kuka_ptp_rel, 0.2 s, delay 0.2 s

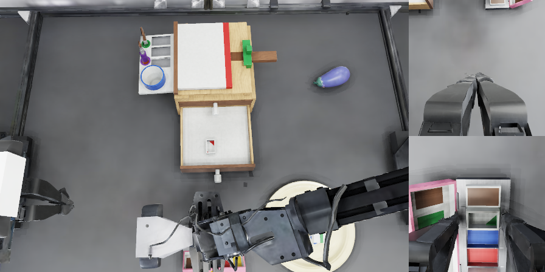R joints 14 32 0 -3 47 15, -112 24 23, -1 21 -98, 100 1 -1, 38. L joints -26 -39 49 18 50 -33, -65 211 207, 0 -57 -82, -100 0 0, 0. Camera -116 8 679, 30 1 -95, -1 -100 -1

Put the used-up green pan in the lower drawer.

R: GRIP(24.2)
